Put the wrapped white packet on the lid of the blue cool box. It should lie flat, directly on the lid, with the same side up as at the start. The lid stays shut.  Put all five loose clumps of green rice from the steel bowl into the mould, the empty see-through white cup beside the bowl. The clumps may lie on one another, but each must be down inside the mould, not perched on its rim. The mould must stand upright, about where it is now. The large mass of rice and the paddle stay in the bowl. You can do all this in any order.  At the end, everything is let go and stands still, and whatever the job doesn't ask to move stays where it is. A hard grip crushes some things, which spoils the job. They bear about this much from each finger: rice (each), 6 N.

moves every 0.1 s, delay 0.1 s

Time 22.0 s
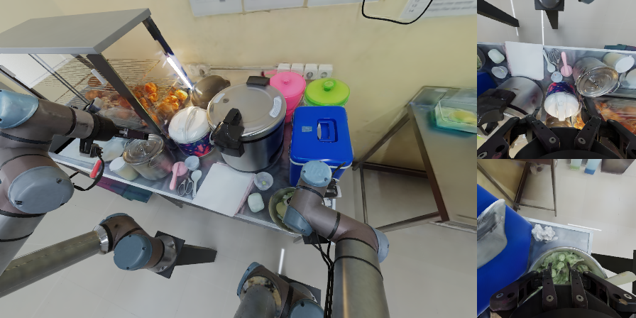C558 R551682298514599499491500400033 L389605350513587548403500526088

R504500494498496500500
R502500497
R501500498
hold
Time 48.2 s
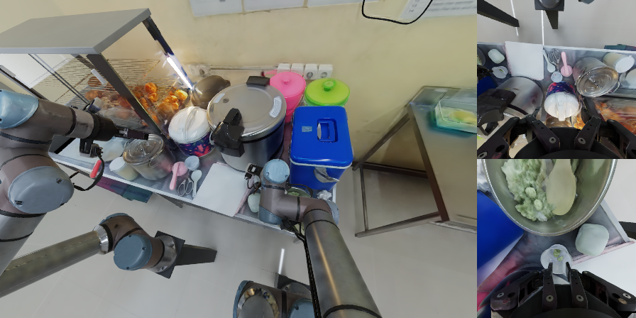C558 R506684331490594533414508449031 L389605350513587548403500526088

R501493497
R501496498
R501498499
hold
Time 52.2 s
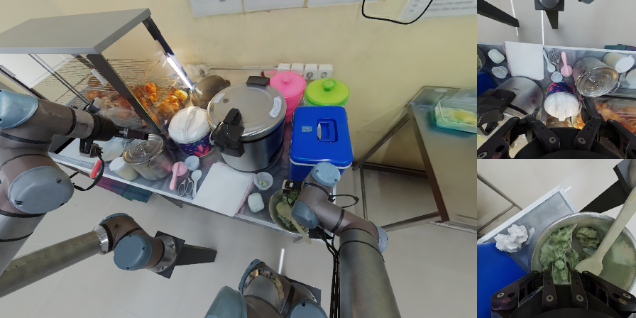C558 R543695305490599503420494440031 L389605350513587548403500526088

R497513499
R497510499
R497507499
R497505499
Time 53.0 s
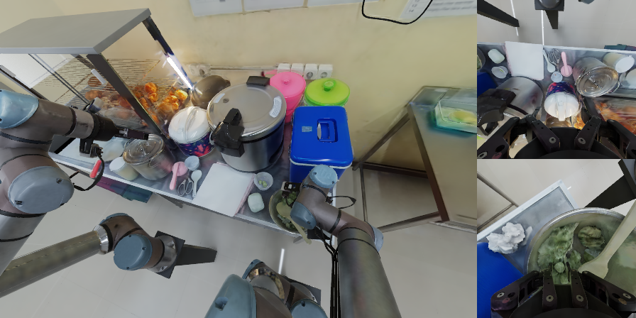C558 R542699305490599502421493440031 L389605350513587548403500526088

hold
hold
hold
R501496501
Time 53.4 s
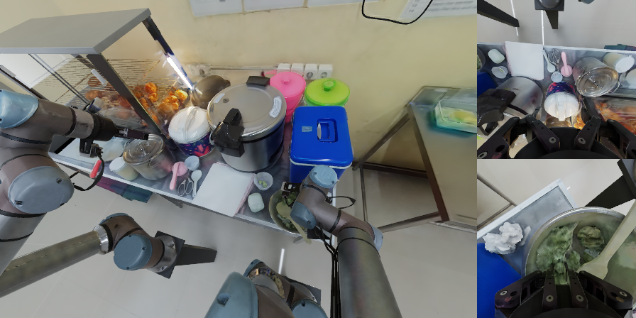C558 R542699305489599502421492440022 L389605350513587548403500526088

R501494501
R502489501
R502484501
R503480500502500499500
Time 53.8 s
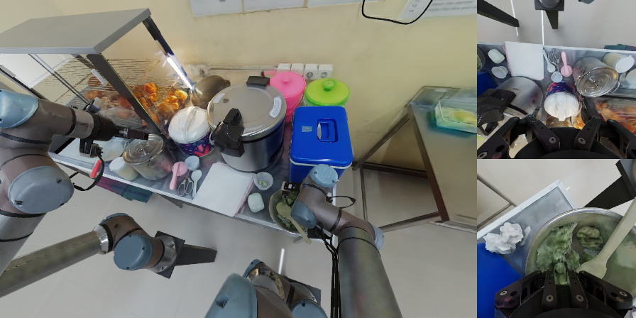C558 R542698305489599501421492440022 L389605350513587548403500526088

R503478500
R503477500503501498500
R503477500503501498500
R503477499503500498500
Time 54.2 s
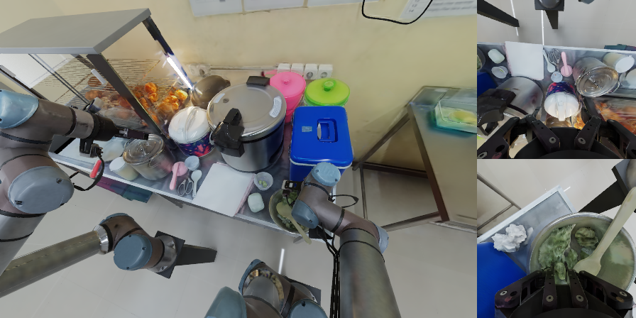C558 R542693305490599503421493440022 L389605350513587548403500526088

R503477499503500498500
R503477499503500498500
R502477498503500498500
R502476498503500498500
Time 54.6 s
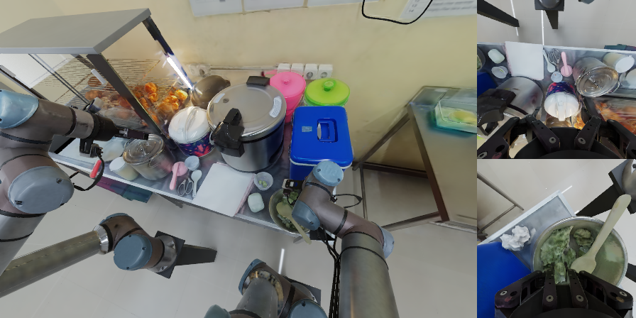C558 R543688304491599505420495440022 L389605350513587548403500526088

R502476498503500498500
R502482499
R502487499
R501492500
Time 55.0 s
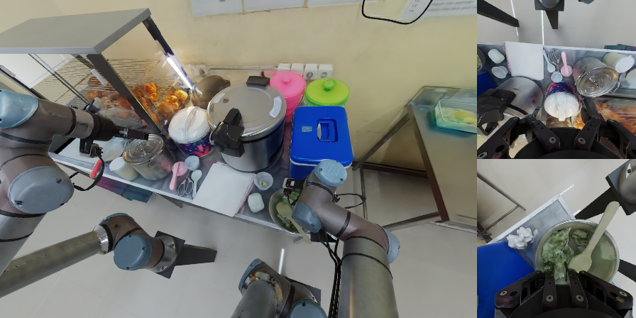C558 R543683304492599507420498439022 L389605350513587548403500526088

R501495500
R501497500
R501498500
hold
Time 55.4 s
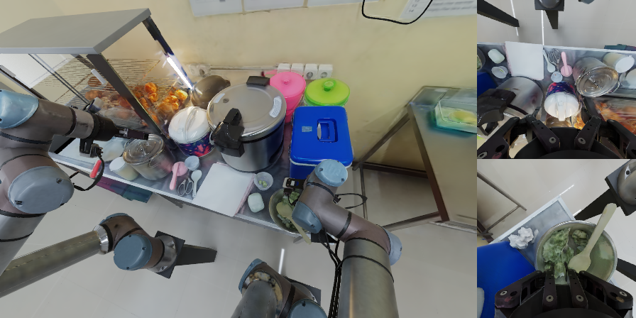C558 R543682304492599507420498439022 L389605350513587548403500526088

hold
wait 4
R498501503500501499500
R493503510502503498500
R484504521505506496500
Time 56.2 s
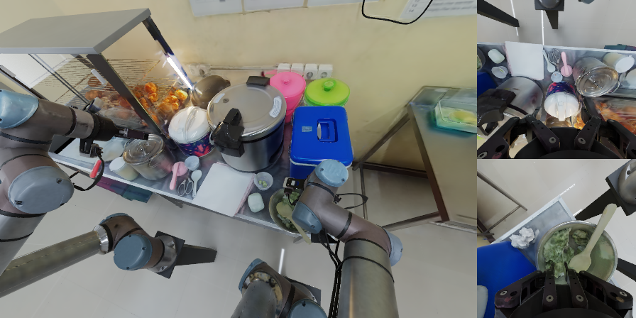C558 R543682304493599508420499440022 L389605350513587548403500526088

R473506533510509495500
R460506543514512494500
R447504550518514494500
R435502552521516496500
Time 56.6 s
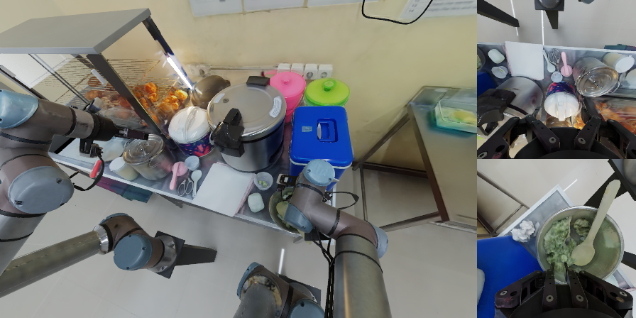C558 R538683311498599515416507445022 L389605350513587548403500526088

R426499550523516499500
R421496544524516502500
R422493535523514505500
R429493526520512506500
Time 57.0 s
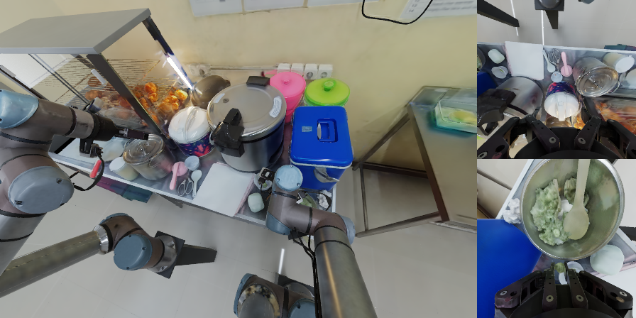C558 R519682325504593536410518461022 L389605350513587548403500526088

R444494517515508506500
R462496510510505505500
R478498505506503503500
R488499502503502502500
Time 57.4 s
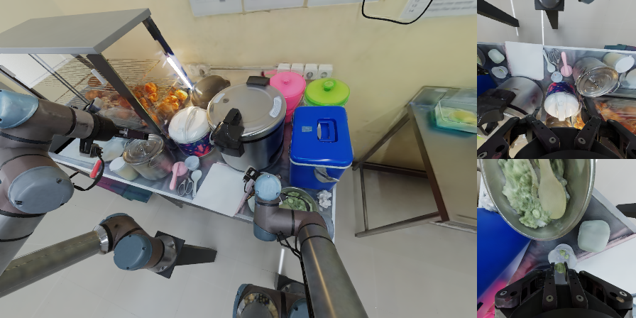C558 R507680329502588547407519470022 L389605350513587548403500526088

R494500500
R497501499
R498501499
R499502499
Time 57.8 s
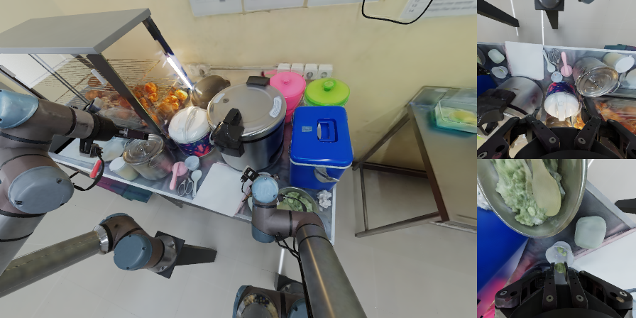C558 R506680329502588548406518471022 L389605350513587548403500526088

hold
hold
hold
hold
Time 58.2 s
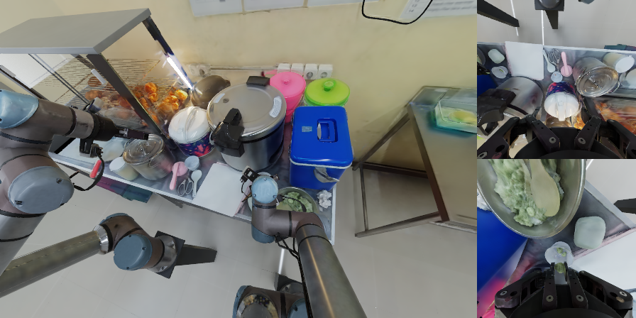C558 R505681329502588547406518471022 L389605350513587548403500526088

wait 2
R501504504499500501500
R501509507497500501500
R502513510496500502500
R502515513496500503500
R502517513495500503500
R502519513495500503500
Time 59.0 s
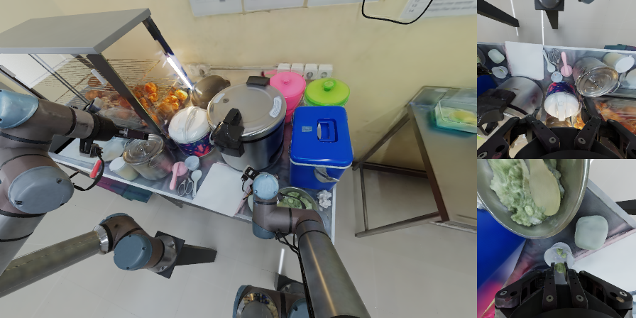C558 R506684331500590544406515470022 L389605350513587548403500526088

R501519513495500503500
R501520513495500504500
R501520512495500504500
R501520512495500504500
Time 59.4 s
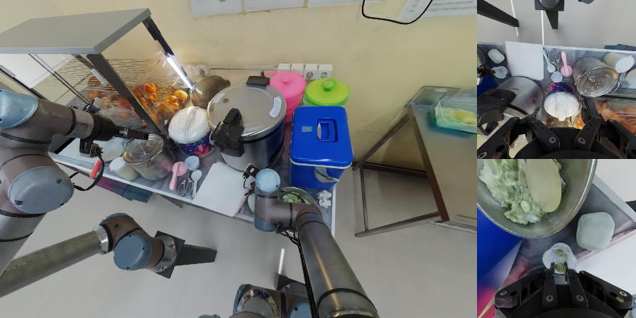C558 R506689334498591540405511470022 L389605350513587548403500526088

R500521511495500503500
R500521511495500503500
R500521511495500503500
R499521510496500503500
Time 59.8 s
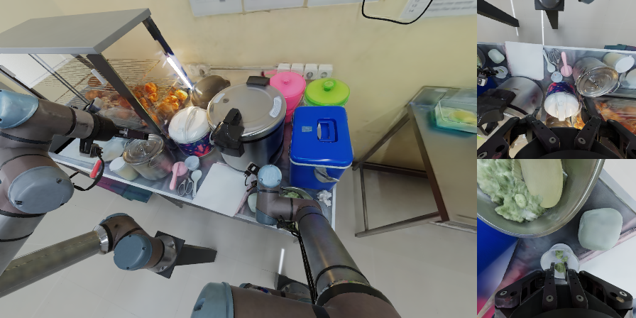C558 R506694336495593536405507469022 L389605350513587548403500526088

R499519509497500502500
R499517508
R500513507
R500511506
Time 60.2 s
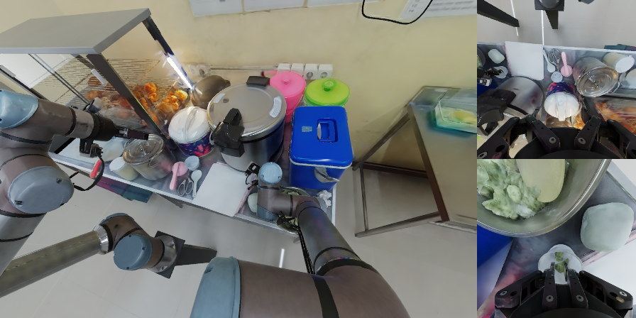C558 R506699338494594534405505469022 L389605350513587548403500526088

R500507505500500500506
R500504504500500500506
R499502503500500500506
R499500502500500500506
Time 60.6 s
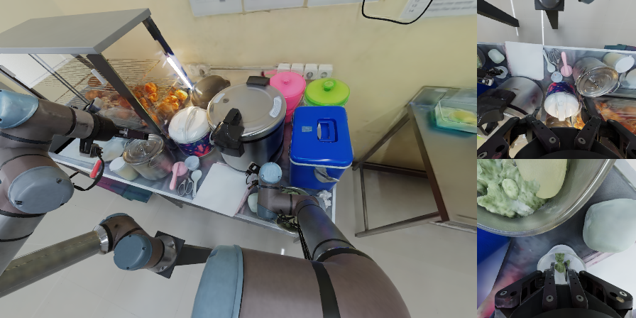C558 R506701339494594534405505469026 L389605350513587548403500526088

hold
hold
R500497500
R500495499
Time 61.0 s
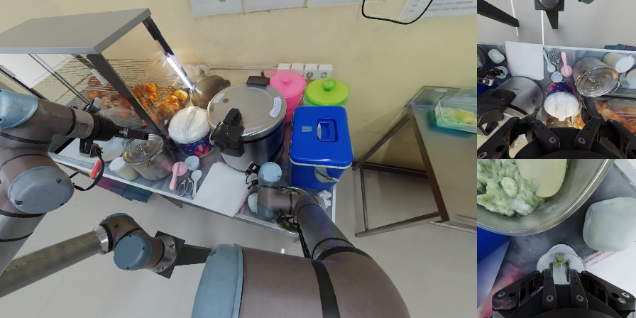C558 R506701339494594534405505469028 L389605350513587548403500526088

R501490497
R501485495
R502482494502500499506
R502480493503500499506
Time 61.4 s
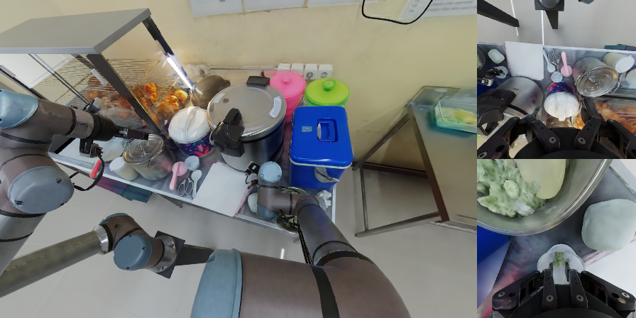C558 R505699338494594534405505469028 L389605350513587548403500526088

R502480491504500498506
R501480490505500498506
R501479490505500497500
R501479490505500497500
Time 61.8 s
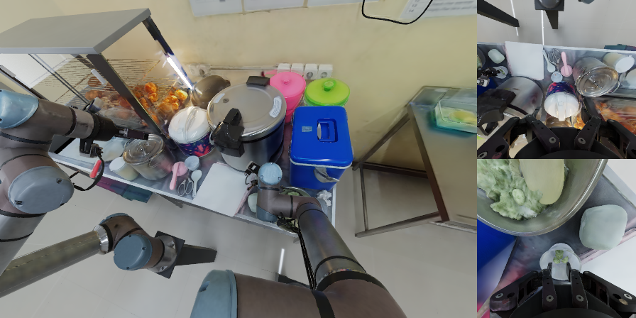C558 R506694336495593537405507469034 L389605350513587548403500526088

R500479489505500497500
R500480488505500497500
R499480488505500497500
R499480488505500497500
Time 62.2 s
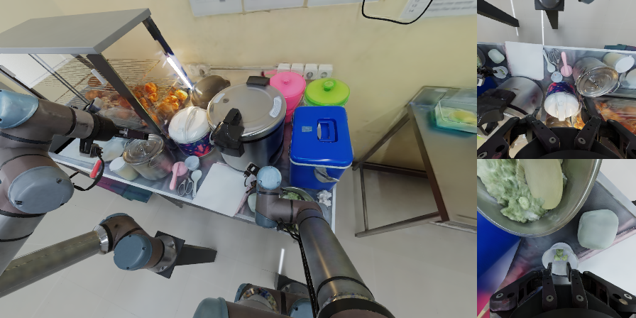C558 R506689334498591541405511469034 L389605350513587548403500526088

R499480487505500497500
R499481487505500497500
R498481486505500497500
R498481486505500497500
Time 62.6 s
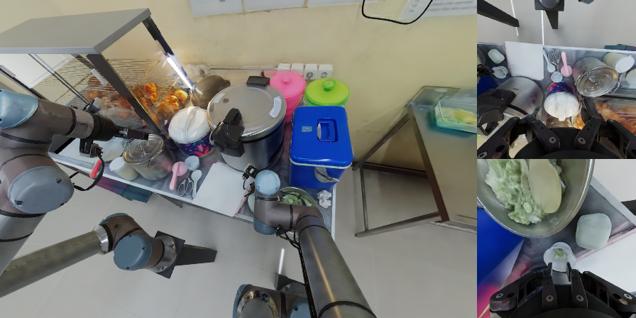C558 R506684331500590544406515470034 L389605350513587548403500526088

R498486489504500497500
R499490492503500498500
R499494495
R500497497
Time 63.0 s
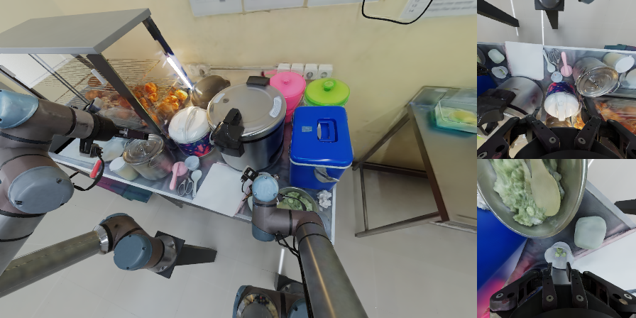C558 R505681329502588547406518470034 L389605350513587548403500526088

R500499498
hold
hold
hold
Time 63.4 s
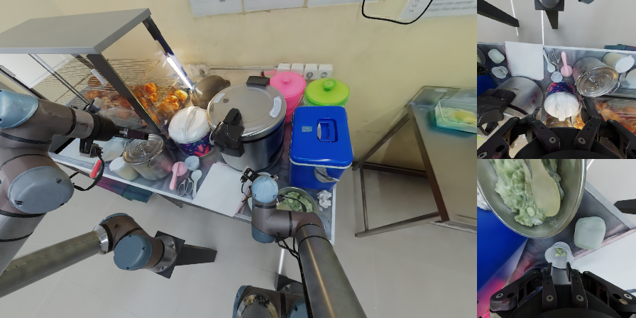C558 R505681329502588548406518470034 L389605350513587548403500526088

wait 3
R505500499499503501500
R518501493496509503500
R536503483491519505500
R554504471487530508500
R567504459483539510500
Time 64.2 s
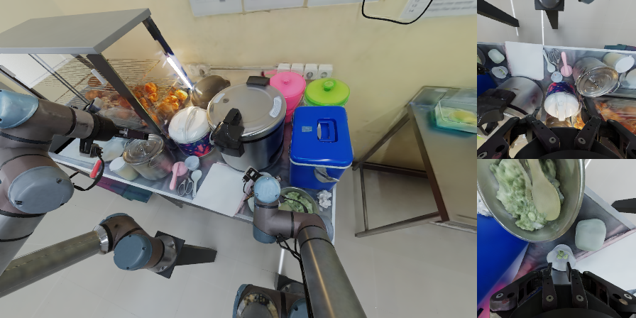C558 R511681326504590543403514479034 L389605350513587548403500526088

R571503449481545512500
R568501443481546512500
R558500445482542511500
R543499454486533508500
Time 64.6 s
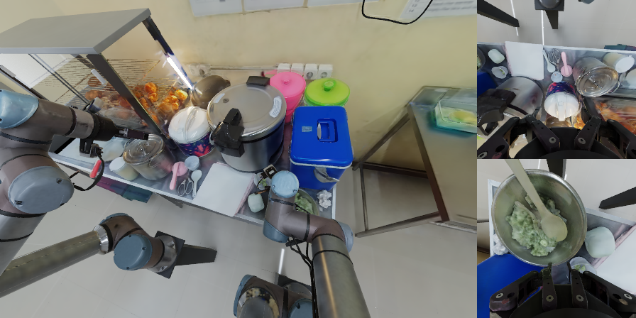C558 R527682314508596526401504514034 L389605350513587548403500526088

R528498469491522505500
R516498481495513503500
R509498491497507501500
R504499496499504501500
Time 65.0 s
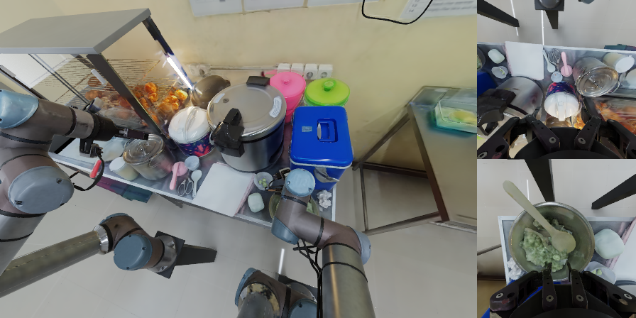C558 R534682306507598517405502531034 L389605350513587548403500526088

R502499499
hold
hold
R501504501
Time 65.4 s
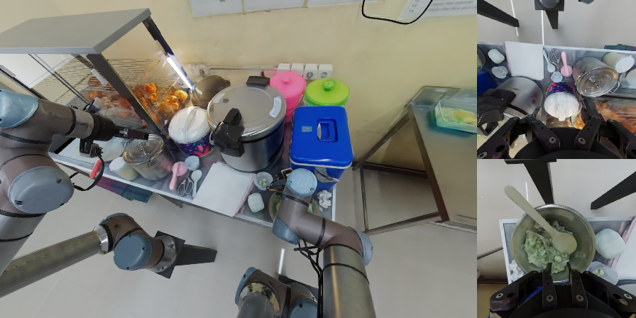C558 R534682306507598517405502533034 L389605350513587548403500526088

R501509502
R501514503
R501519503
R501521502
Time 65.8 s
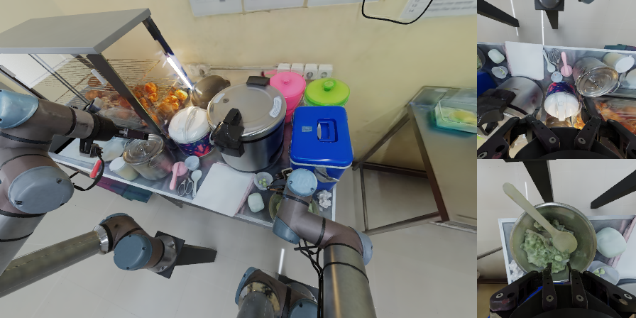C558 R535684307507598517406501533034 L389605350513587548403500526088

R501522502
R501522502
R501522502
R500522503
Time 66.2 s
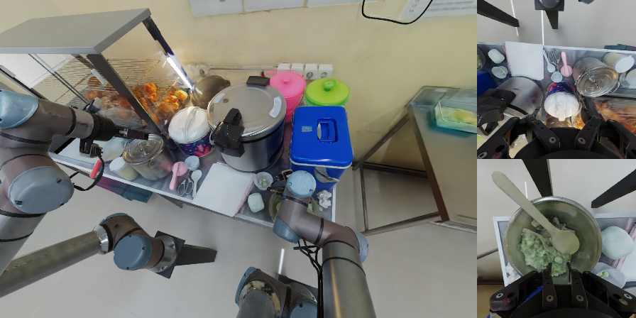C558 R535688307507598517406501533034 L389605350513587548403500526088

R500523503
R500523503
R500523503
R500521502
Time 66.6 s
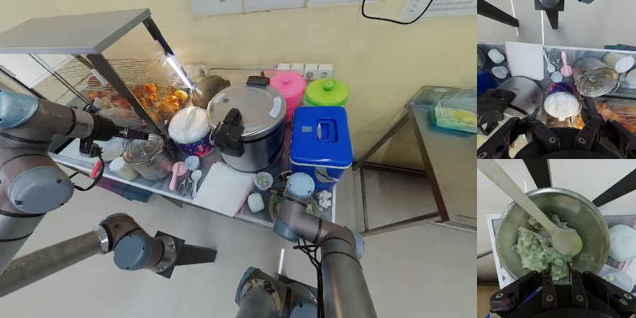C558 R536693308507598517406501533034 L389605350513587548403500526088

R500519502
R500515501
R499513500
R499510500
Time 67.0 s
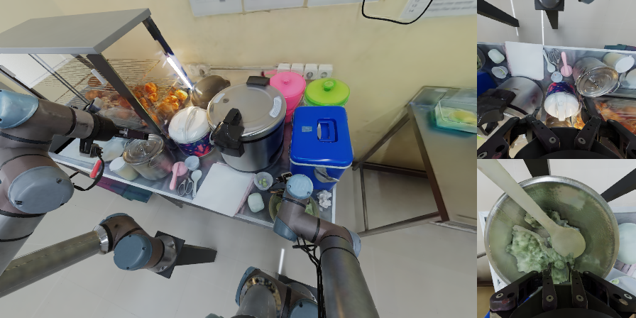C558 R536697309507598517406501533034 L389605350513587548403500526088

R499507500
R499505499
R499504499
R499503499499499500490
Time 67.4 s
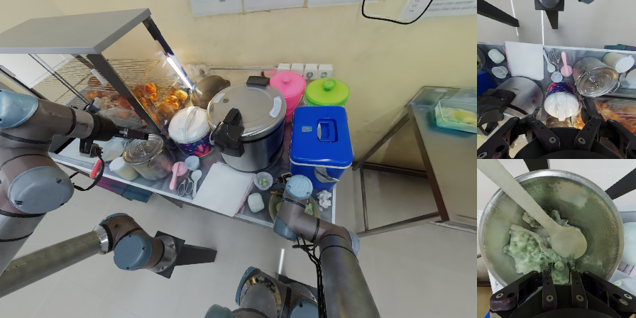C558 R536699309507598517406501533034 L389605350513587548403500526088

R499503499499499500490
R499502499500499500490
R499502499
hold
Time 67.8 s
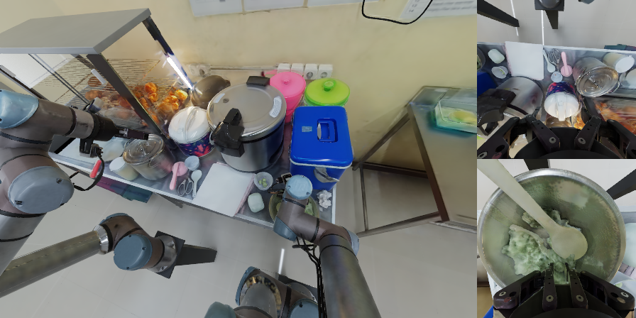C558 R536699309507598517405501532023 L389605350513587548403500526088

hold
R499497499
R499495499
R499489498
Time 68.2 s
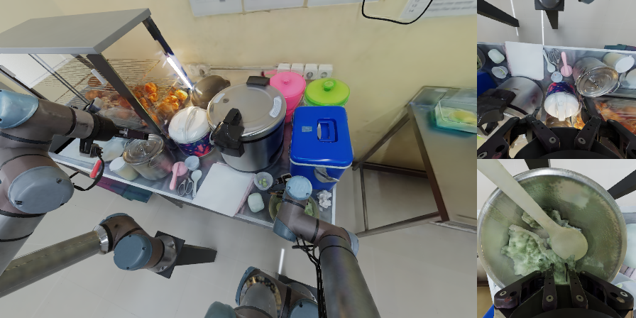C558 R536699309507598517405501532024 L389605350513587548403500526088

R499484498
R499480498
R499477499
R499476498
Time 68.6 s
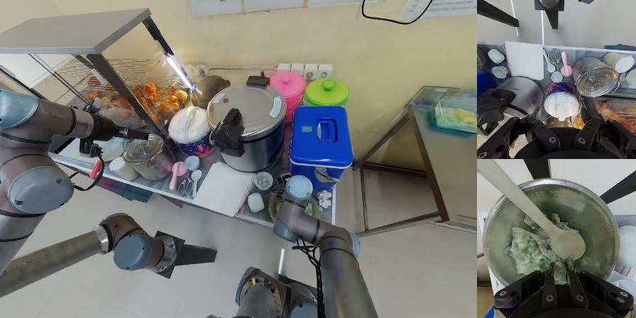C558 R535696308507598517405501532024 L389605350513587548403500526088

R499475498
R499475498
R499475498
R499475498
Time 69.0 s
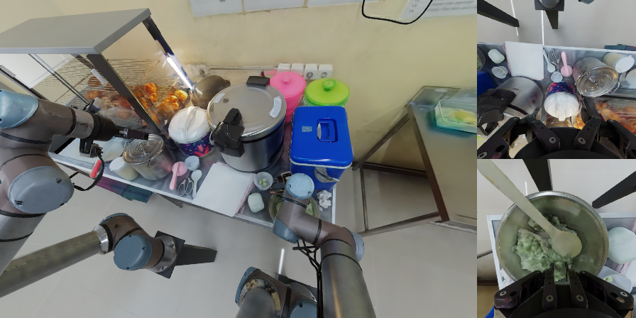C558 R535691307507598517405501532024 L389605350513587548403500526088

R499475497
R499475497
R499475497
R500480498
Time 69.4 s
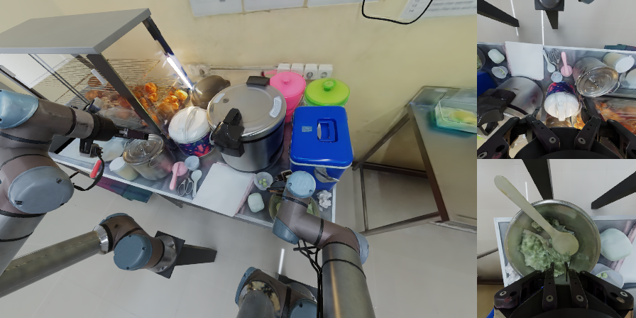C558 R534685306507598517405501532024 L389605350513587548403500526088

R500486500
R501491500
R501494501
R501496501
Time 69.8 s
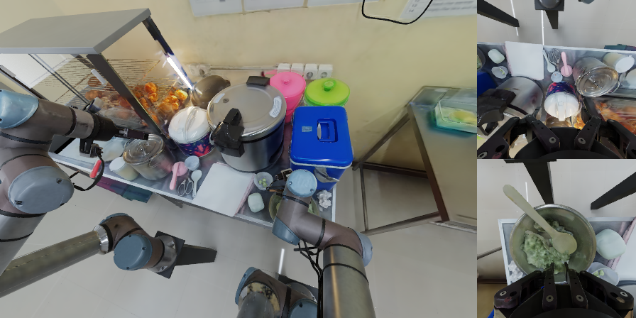C558 R534683306507598517405501532024 L389605350513587548403500526088

R501497501
R501497501
R501498501
hold
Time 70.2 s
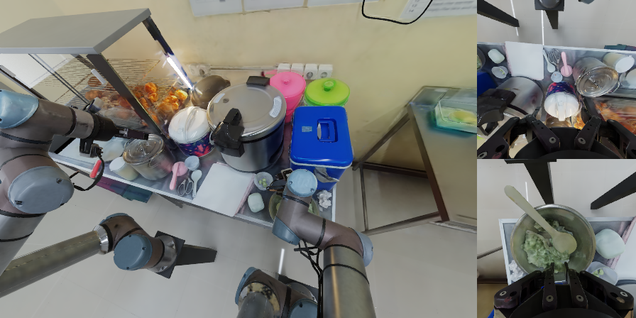C558 R534682306507598517405501532024 L389605350513587548403500526088

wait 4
R493501507501496499500
R476501525505487497500
R449501546509475495500
R423500562514465493500
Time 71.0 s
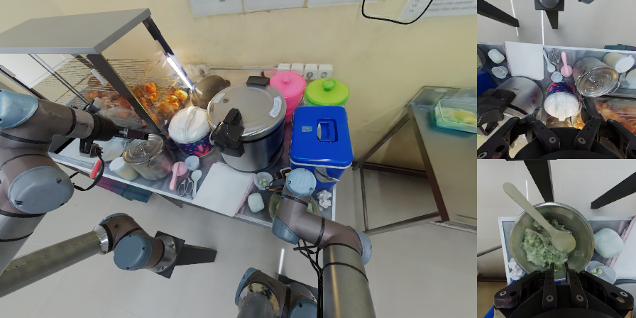C558 R531682309507598520404502527024 L389605350513587548403500526088

R406500565516460492500
R412501555515465494500
R433501537511474496500
R457501522507484497500
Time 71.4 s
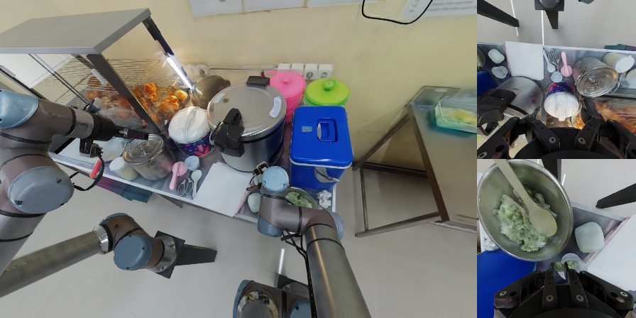C558 R511682324505594534400506497024 L389605350513587548403500526088

R476500511504491499500
R488500505502496499500
R494500502
R497500501
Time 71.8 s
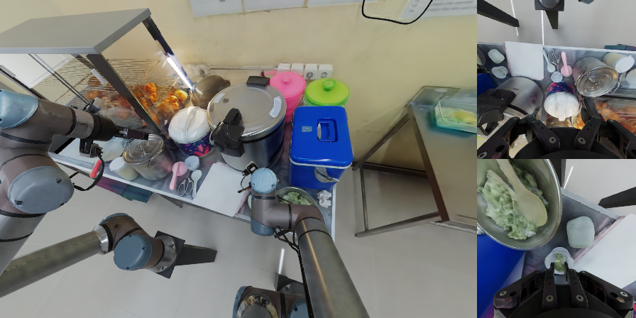C558 R506682327503593537401507491024 L389605350513587548403500526088

hold
hold
hold
hold
